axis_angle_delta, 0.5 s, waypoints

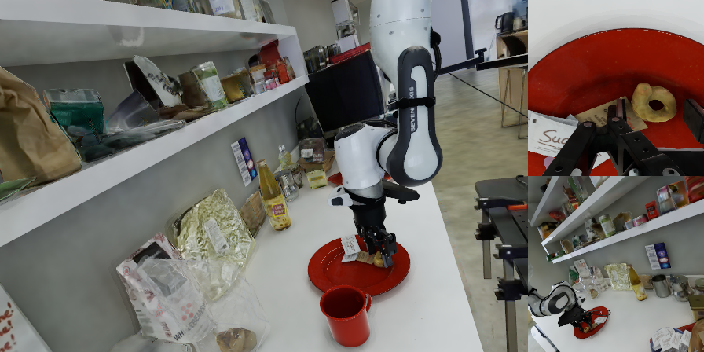R 456 58 24, 0 0 -100, -65 76 0, 55. Camera 332 716 525, 47 -83 -29, -87 -38 -31

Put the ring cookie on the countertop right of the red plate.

position: -0.1 -0.1 0.3; gripper: 4.2
